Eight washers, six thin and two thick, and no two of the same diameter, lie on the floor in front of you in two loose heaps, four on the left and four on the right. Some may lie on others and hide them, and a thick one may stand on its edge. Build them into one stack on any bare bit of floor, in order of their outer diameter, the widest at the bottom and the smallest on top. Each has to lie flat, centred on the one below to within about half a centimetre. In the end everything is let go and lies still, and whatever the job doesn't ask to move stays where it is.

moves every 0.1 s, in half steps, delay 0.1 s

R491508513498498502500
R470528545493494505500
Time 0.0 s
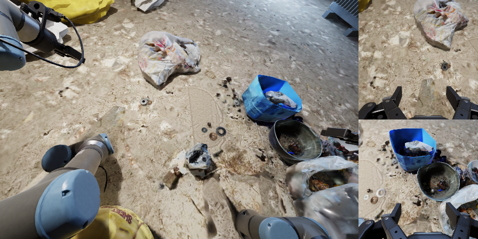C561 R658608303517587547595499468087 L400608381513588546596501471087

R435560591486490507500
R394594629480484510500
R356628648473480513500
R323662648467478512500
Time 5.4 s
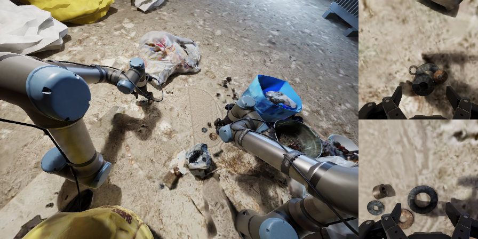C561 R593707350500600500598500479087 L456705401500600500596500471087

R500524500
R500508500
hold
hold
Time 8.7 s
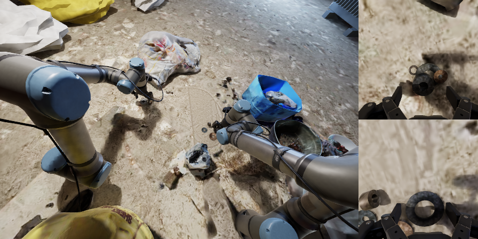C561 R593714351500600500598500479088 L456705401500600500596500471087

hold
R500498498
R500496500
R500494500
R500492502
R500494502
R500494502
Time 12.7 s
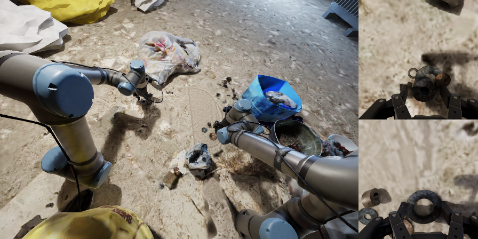C561 R593713350500600500598500479072 L456709401500600501596500471053

L500504498498500502487
L500504498498500502491
L500504498500500502491
L500504498500500500491
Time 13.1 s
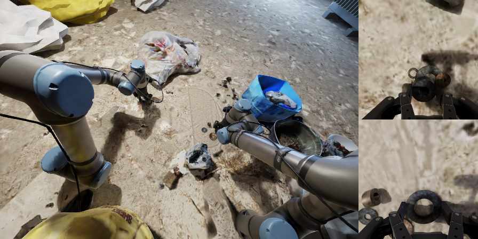C561 R593713350500600500598500479072 L456709402500600500596500471049

L500504498
L499504496
L499504496
L499504496
R500488500 L499492496
R500476500 L499480496
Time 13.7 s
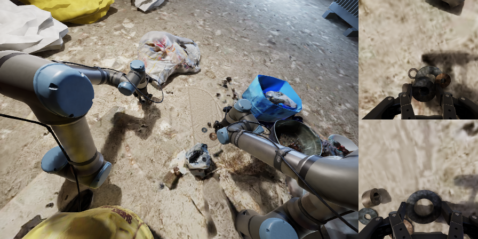C561 R593712350500600500598500479072 L456709401500600500596500471049

R486442507 L504454489
R475418513 L508438481
R477436512 L509454484
R491474504 L504482493
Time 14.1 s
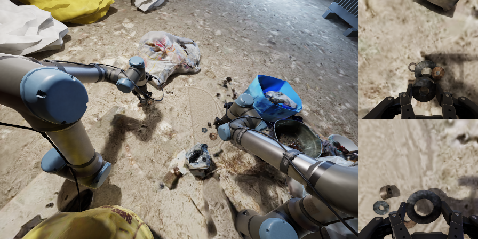C561 R590701352500600500598500479072 L457700399500600500596500471049

L502500500
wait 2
L517514467
L540538404
L548548377
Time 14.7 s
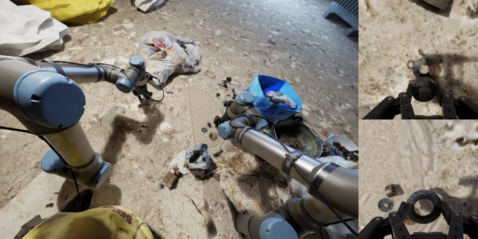C561 R590701352500600500598500479072 L460702393500600500596500471049

L529530418
L509508475
hold
hold
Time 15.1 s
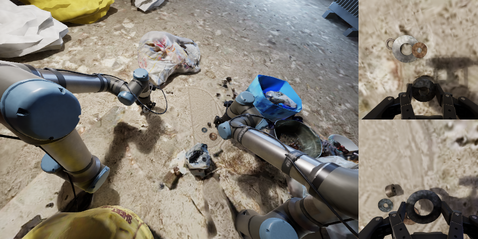C561 R590701352500600500598500479072 L463706383500600500596500471049

hold
R490498508
R463498529500498500490
R423496558500496500490
R383498582500494500490
R352502596500494500490
R329508598500494500490
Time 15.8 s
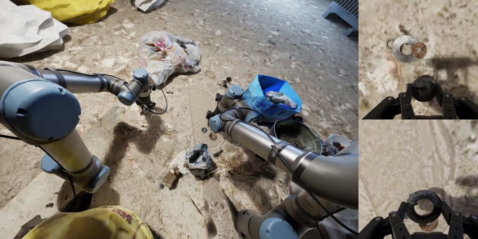C561 R575700363500600500598500482071 L463706383500600500596500471049

R314514591500494500490
R311518578500494500490
R320522561500494500490
R344524544500494500490
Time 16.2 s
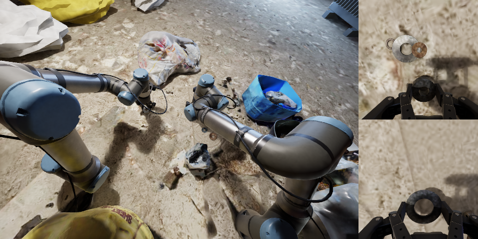C561 R537703381500600500599500486071 L463706383500600500596500471049

R378522526
R423514515
R466506505
R492500500
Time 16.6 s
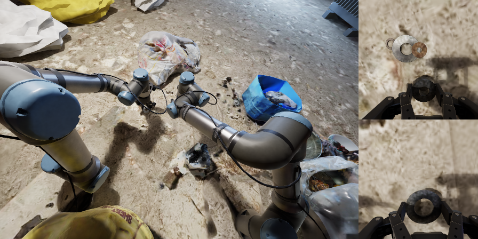C561 R520706384500600500599500488071 L463706383500600500596500471049

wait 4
R502512502
R502522502
R501530504
R502526502 L500508500
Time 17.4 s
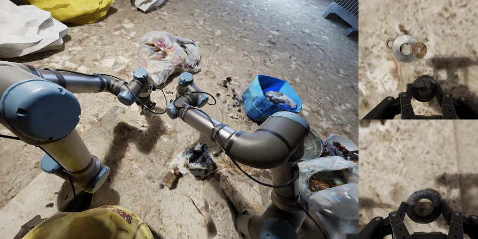C561 R520709384500600500599500487071 L463706383500600500596500471049

R502522502 L500516500
R502516500 L500522500
R502512500 L500522500
R502506500 L500516500
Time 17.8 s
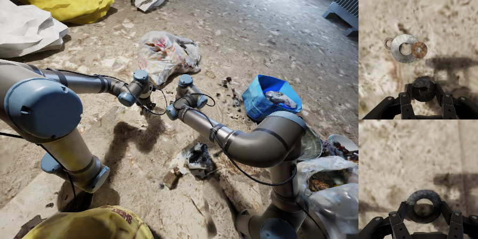C561 R520712384500600500599500487071 L463709383500600500596500471049

R502504502 L500510500
R502504502500498500514 L500506500500500500514
R500502502500498500512 L500504500500500500513
R500500500500500500512 L500502500500500500513
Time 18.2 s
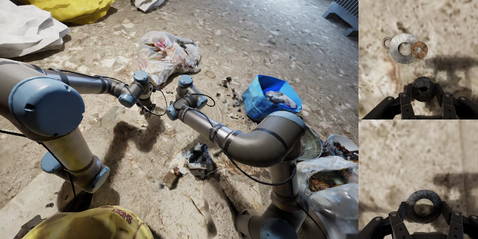C561 R521712384500600500599500488079 L463710383500600500596500471056

R500500500500500500505 L500502500500500500506
hold
hold
hold
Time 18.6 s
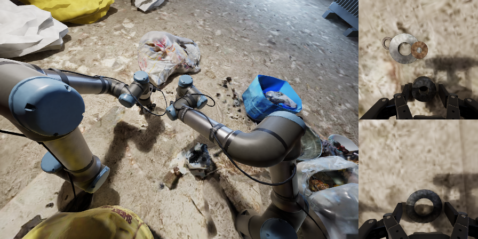C561 R521712384500600500599500488083 L463710383500600500596500471062

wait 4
R500488500 L500488500
R500476500 L500476500
R507450495500500500490 L500456500500500500506
R515432489500500500490 L502444502500500500506
R514450491500500500490 L502458502500500500506
